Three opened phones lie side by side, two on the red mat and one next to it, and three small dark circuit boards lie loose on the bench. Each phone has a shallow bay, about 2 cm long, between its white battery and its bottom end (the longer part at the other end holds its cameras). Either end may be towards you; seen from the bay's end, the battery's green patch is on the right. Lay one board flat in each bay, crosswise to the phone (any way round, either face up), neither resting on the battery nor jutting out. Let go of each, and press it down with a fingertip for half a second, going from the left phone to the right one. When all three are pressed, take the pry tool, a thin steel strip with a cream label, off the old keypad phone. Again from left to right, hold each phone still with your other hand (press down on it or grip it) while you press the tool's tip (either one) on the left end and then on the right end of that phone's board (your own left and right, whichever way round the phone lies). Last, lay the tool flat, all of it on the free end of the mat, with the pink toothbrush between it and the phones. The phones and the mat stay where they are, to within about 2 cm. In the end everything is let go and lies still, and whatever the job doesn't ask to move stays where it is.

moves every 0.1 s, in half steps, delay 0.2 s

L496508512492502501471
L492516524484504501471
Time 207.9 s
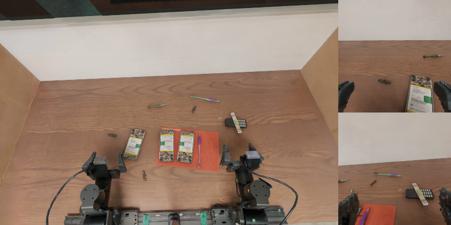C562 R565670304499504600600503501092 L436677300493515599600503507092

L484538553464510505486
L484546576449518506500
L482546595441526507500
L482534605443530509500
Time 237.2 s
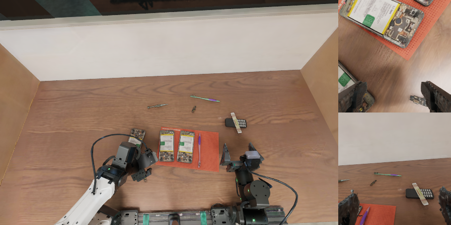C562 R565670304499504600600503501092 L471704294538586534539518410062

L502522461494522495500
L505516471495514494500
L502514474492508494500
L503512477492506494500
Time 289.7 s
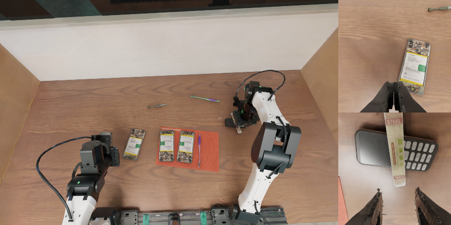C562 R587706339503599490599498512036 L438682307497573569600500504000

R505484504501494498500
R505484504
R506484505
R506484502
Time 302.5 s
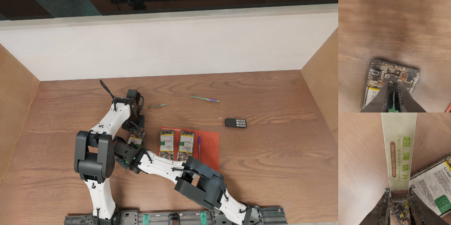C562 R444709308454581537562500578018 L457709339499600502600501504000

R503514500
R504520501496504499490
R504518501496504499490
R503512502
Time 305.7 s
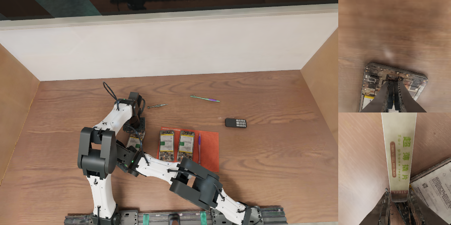C562 R443714306455582535563501578018 L456715337498600496600502504000

R512532494496500492490 L500514497
R512532494496500492490 L500514497
R512530494496500492490 L501514496
R512530494496500492490 L500514497
R512530494496500492490 L501514496
R512530494496500492490 L501514496
R514530495496500492490 L500514497
R512530494496500492490 L501514496
R512528494496500492490 L501514496
R512528494496500492490 L501514496
R512528494496500492490 L501514496
R512528494498500493490 L501514496
R511524496498500493490 L501514496
R511522496498500493490 L501514496
R507494498501500498490 L501514496
R503468500502500504490 L501514496
R499436502505500509490 L501514496
R493404502508500516490 L501514496
R493396502509500517490 L501514496
R495390504510500520490 L501514496
R518408503508500516490 L501514496
R540434501506500512490 L499514494
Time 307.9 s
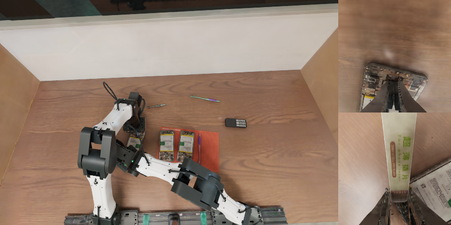C562 R442709307453580537563501578018 L456715337498600496600502504000

R547458501505500506490 L501514496
R546472506505500504490 L499514494
R529484505503498502490 L501514496
R516490502502498501490 L499514494
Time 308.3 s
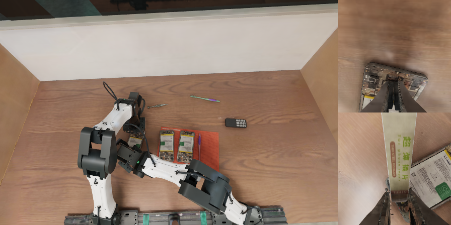C562 R450710306455581537564501577018 L456715337498600496600502504000

R505484504503496502490 L499514494
R502488504 L501514496
R504488505 L499514494
R505488504 L501514496
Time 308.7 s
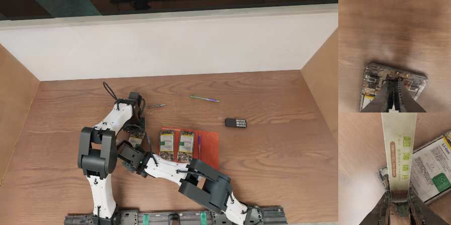C562 R451712306455582536564501577018 L456715337498600496600502504000

R505488504 L501514496
R505488504 L501514496
R505488504 L501514496
R505488504 L501514496
R505486504 L501514496
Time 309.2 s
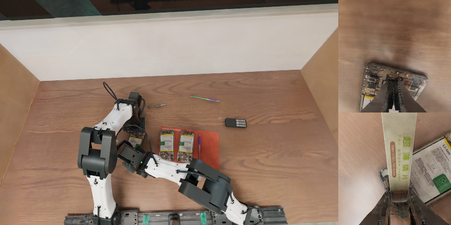C562 R451713305455582536563501577018 L456715337498600496600502504000

R499482504 L501514496
R498480503 L501514496
R496480502 L501514496
R496480502 L499514494
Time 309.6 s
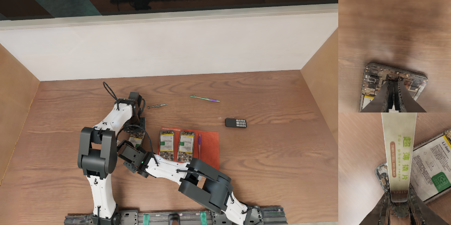C562 R452713306456582536563500578018 L456715337498600496600502504000

R496482502 L501514496
R498484503 L501514496
R499488502 L501514496
R500494500 L501514496
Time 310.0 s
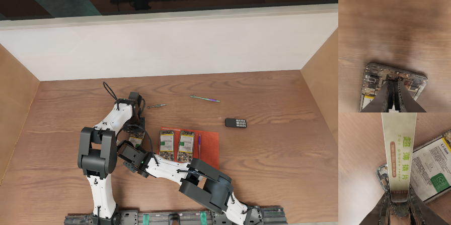C562 R452712306455581536563500578018 L456715337498600496600502504000

L501514496
L501514496
L499514494
R501506498500502497490 L501514496
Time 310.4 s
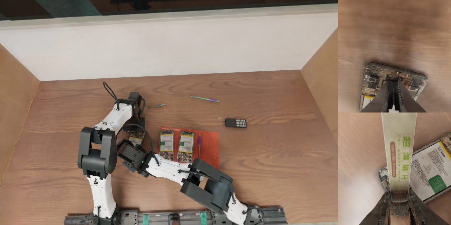C562 R452711306454581536563500578018 L456715337498600496600502504000

R501510498 L501514496
R502516497498500496490 L501514496
R504524495496500495490 L501514496
R504524495496500495490 L501514496
R505528496495500494490 L501514496
R506534495496502492490 L501514496
R508540496495502491490 L501514496
R508546496495502491490 L501514496
R509550495494500488490 L501514496
R509550495494500488490 L501514496
R509550495494502488490 L501514496
R509548495493502489490 L501514496
R508546496495502491490 L501514496
R508546496495500491490 L499514494
R508546496495502491490 L501514496
R506536495496500492490 L501514496
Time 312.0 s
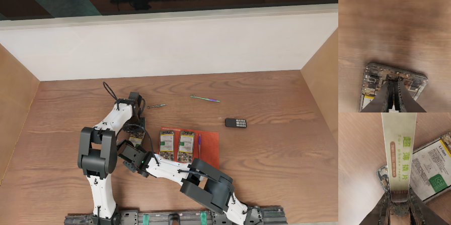C562 R452712306455582536563500578018 L456715337498600496600502504000

R504524498496500495490 L499514494
R504522498496500495490 L501514496
R502522497 L501514496
R504522498496500495490 L499514494
R505522496496500495490 L501514496
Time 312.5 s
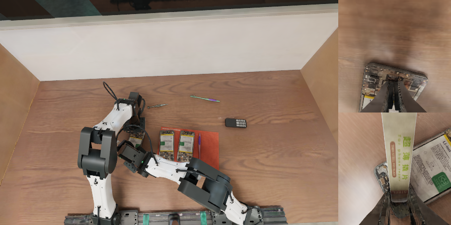C562 R452714306456582536563500578018 L456715337498600496600502504000

R505522496496500495490 L499514494
R507522498496500495490 L499514494
R505518496 L499514494
R504512498498500496490 L499514494
R500482500502500501490 L500504497498500499500
R493452502504500508490 L500494500501500498500
R489424504507500513490 L501464508510500497500
R485398506510500520490 L502434517520500498500
R491398508511498521490 L502426520522500497500
R500404510511494521490 L502420520524500496500
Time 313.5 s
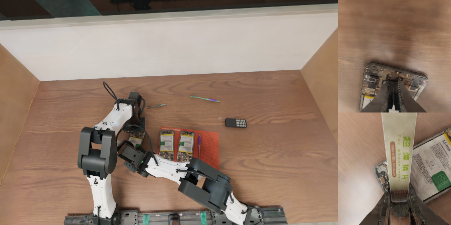C562 R452713306456582536563500578018 L456715337498600496600502504000

R543430516509484517490 L502436514518500496500
R582450521510472513490 L503454510512500497500
R613456524511460511490 L501464508511500499500
R617452522515450514490 L501464508511500499500
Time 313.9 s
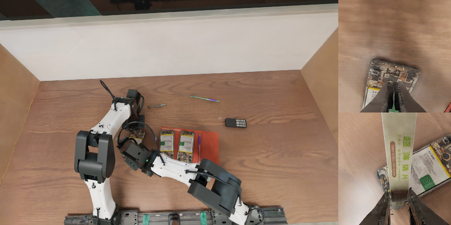C562 R459706309450579536560502580018 L457709339499600502600501504000

R615450515516442515490 L493462502512500497500
R611452510518438516490 L486460495514500498500
R593454517519438518490 L454458472523500500500
R577458522521440519490 L423462453530498503500
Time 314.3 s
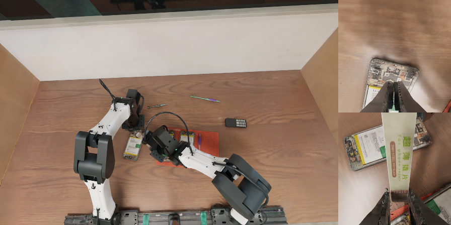C562 R483705315442577527546503589018 L457707338499600504600500504000

R526464548522450517490 L435464437535498504500
R484468573522462517490 L461466437540498503500
R455478594519472515490 L529480439542498502500
R452488594514480511490 L579492440541498499500
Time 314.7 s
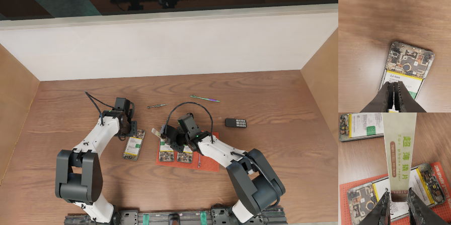C562 R494704325434572519528500596018 L449703329500597524600499504000

R473500570508488506490 L614500441541494496500
R490510543504492505490 L613502443541486493500
R495504519502494504490 L604502447542480492500
R495496514502494504490 L600500449543478493500
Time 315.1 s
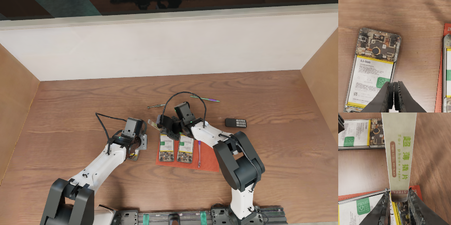C562 R490709337432571516522499597018 L469704320505589546600497496000

R490480513505494506490 L592500453543476493500
R487474513508494506490 L586498458545474492500
R489472511508496506490 L553514468531472499500
R489472511508496506490 L521532473519472508500
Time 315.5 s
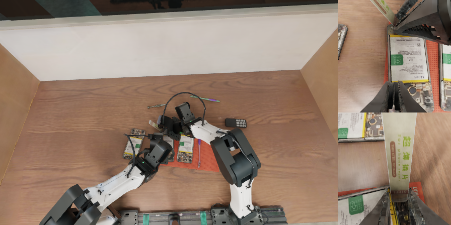C562 R490712337432572514522501598018 L492704310511575565599492493000

R489474511508496506490 L495526494512476507500
R489474511508496506490 L489510504510482503500
R490476510505496506490 L490496513510486500500
R494480508504496505490 L494494511508490499500
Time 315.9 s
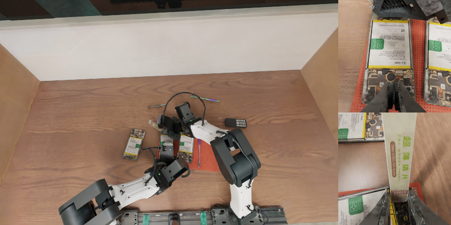C562 R490711337432572514521500598018 L495710305502573569600498500000

R496486505 L495494509507492498500
R499492502 L498492509507494498500
L498492509507494498500
L498492509507494498500
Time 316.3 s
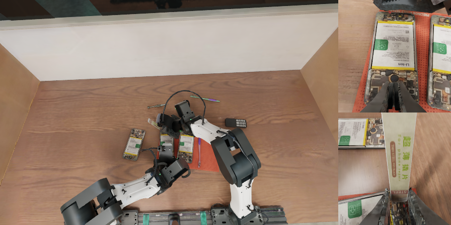C562 R489709338430570514519499598018 L494710305500572570600498502000

L498496506504494498500
L498498503
hold
hold
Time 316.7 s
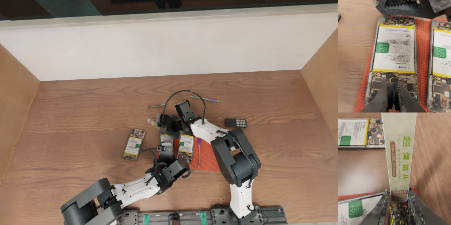C562 R489709338430570514519499598018 L494709306499570571600497504000

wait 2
L500504500499502502500
L498510499498502503500
R502500501 L497520498497502508500
R503504500 L494526495495502509500
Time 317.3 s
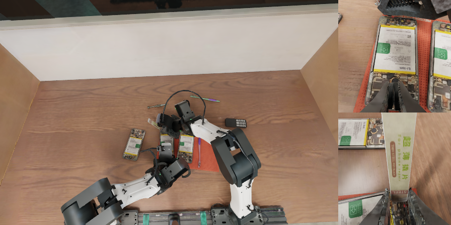C562 R489709338430570514519499598018 L494710306499570571600497505000

R502512497498502499490 L494526495495502509500
R504522495497500498490 L494522495495502509500
R502528494495500496490 L494518495497502508500
R503534492494500495490 L495514496495502506500
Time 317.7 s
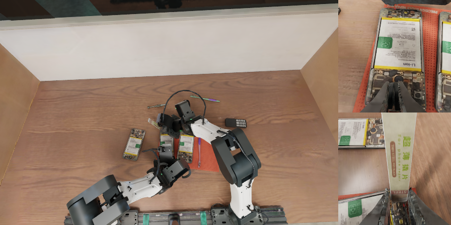C562 R489709338430570514519499598018 L493714306496572570600502505000

R503532492494500495490 L495514496495502506500
R503538492494500495490 L496514495495502504500
R505542491491500495490 L495514494495502504500
R505544491491500495490 L495514494495502504500
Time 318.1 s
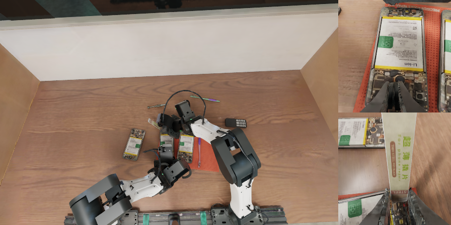C562 R489709338430570514519500598018 L493714306495571570600502505000

R505544491491500495490 L495514494495502504500
R505540491492500494490 L495514494495502504500
R505534491494500495490 L495514494495502504500
R503530492495500496490 L495514494495502504500
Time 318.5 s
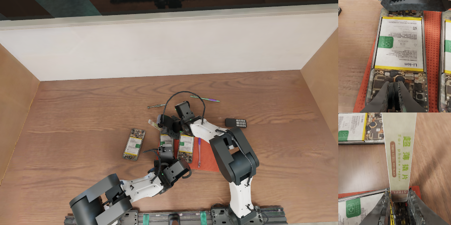C562 R489712337431571512519502598018 L493714306495571570600503505000

R503528492495500496490 L495514494495502504500
R503528492495500496490 L495514494495502504500
R503530492495500496490 L495514494495502504500
R503530492495500496490 L495514494493502502500
R502524494 L495514494493502502500
R502520494 L496514495493502502500
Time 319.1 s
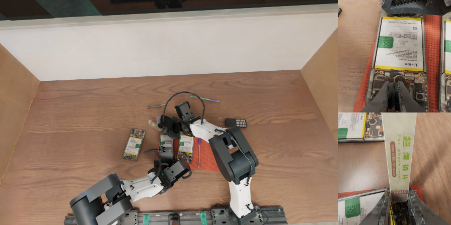C562 R489713337431571512519503598018 L493714306494571570600503505000

R502520494 L495514494493502502500
R504518495 L498514493493502502500
R505518494 L498514493493502502500
R505518494 L498514493493502502500
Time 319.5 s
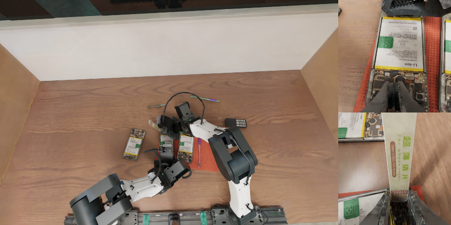C562 R489713337431571512519503598018 L493714306494571571600503505000

R505518494 L496514492493502502500
R505518494 L495512494493502502500
R505518494 L496514492493502502500
R505518494 L496514492493502502500
R505518494495502496490 L495512494493502502500
R505518494495502496490 L496514492493502502500
R505516494495502496490 L496512492493502502500
R504510495498502496490 L495514494493502502500
R504504495 L496514492493502502500
R502472501506502502490 L496514492493502502500
R499440507514502505490 L496512492493502502500
R497420510518502506490 L495514494493502502500
R495400514521502509490 L495514494493502502500
R511410511519502508490 L496512492493502502500
R531432506514502505490 L496514492493502502500
R549464502507502501490 L496514492493502502500
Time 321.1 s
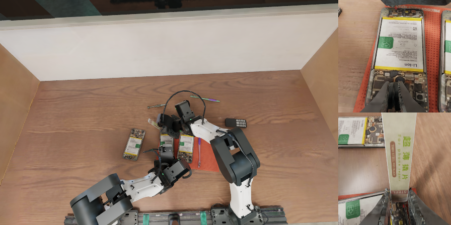C562 R489707339429569516519497598018 L493714306494571571600503505000

R559484495503500500490 L495514494493502502500
R541496489500498500490 L496514492493502502500
R519502485499496502490 L496514492493502502500
R503500482496496502490 L496512492493502502500
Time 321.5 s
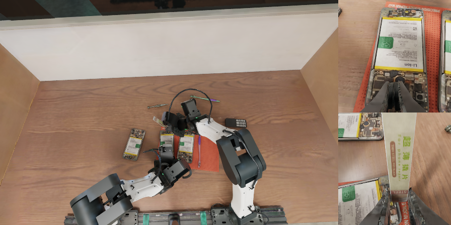C562 R497709340431571517522497598018 L493714306494571571600503505000

R501504483493496502490 L495514494493502502500
R502504484495496504490 L495514494493502502500
R501500486 L496512492493502502500
R501494488 L496514492493502502500
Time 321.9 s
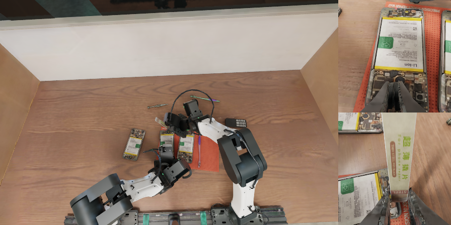C562 R498710339431571516521498598018 L493714306494571571600503505000

R500492490 L496514492493502502500
R500494490 L495514494493502502500
R500492490 L495512494493502502500
R502494491 L496512492493502502500
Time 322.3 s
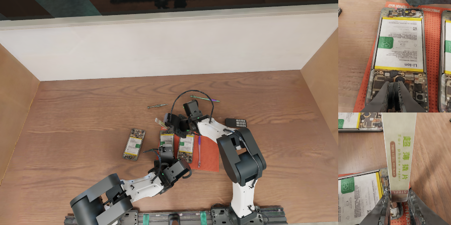C562 R497710339431571515520498598018 L493714306494571571600503505000

R502492494 L496514492493502502500
R502492497 L496512492493502502500
R500490500 L495512494493502502500
R500490500 L496514492493502502500
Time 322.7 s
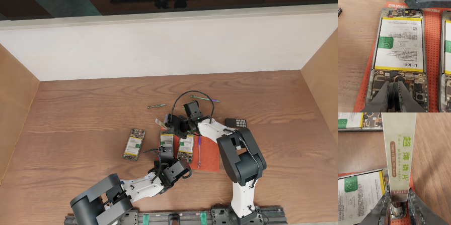C562 R498711338430570513519500598018 L493714306494571571600503505000

R499490502 L496514492493502502500
R499490502 L495514494493502502500
R499490502 L495514494493502502500
R500490503 L496512492493502502500
R499490502 L496514492493502502500
R499494502 L496514492493502502500
L495512494493502502500
